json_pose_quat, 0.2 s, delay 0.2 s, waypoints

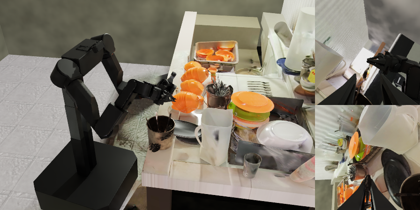R 571 -96 294, 75 46 -47, -16 -56 -81, 8. L 497 87 250, 53 -68 51, -81 -22 54, 39. Camera 965 -1397 1189, -29 77 -56, 94 35 0
{"right": {"position": [0.571, -0.096, 0.294], "rotation": [0.388, -0.818, 0.260, -0.337], "gripper": 0.008}, "left": {"position": [0.497, 0.087, 0.250], "rotation": [0.620, 0.492, -0.055, 0.609], "gripper": 0.039}}

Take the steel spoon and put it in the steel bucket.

{"right": {"position": [0.568, -0.087, 0.298], "rotation": [0.436, -0.787, 0.313, -0.303], "gripper": 0.000}, "left": {"position": [0.508, 0.081, 0.256], "rotation": [0.616, 0.476, -0.077, 0.624], "gripper": 0.040}}
